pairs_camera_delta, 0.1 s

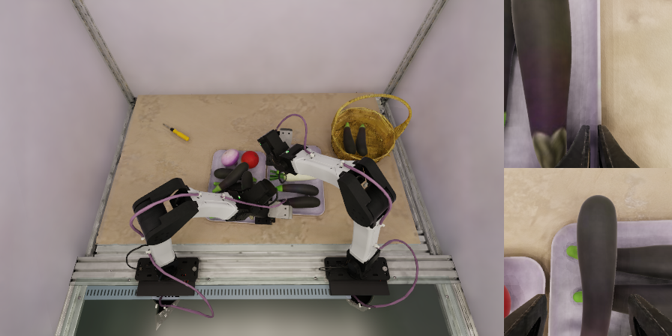R 105 -52 1025, 7 -18 98, 99 9 -6, 59. L 90 157 984, 60 23 77, -6 97 -24, 9. Camera 954, -1 -49 -87

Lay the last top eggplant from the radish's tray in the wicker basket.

R: position x=+5 y=-3 z=+36 rotation rx=+0.6 ry=-0.1 rz=+0.7 grip=+1 | L: position x=-6 y=+6 z=+4 rotation rx=-1.6 ry=-1.1 rz=+1.1 grip=-5
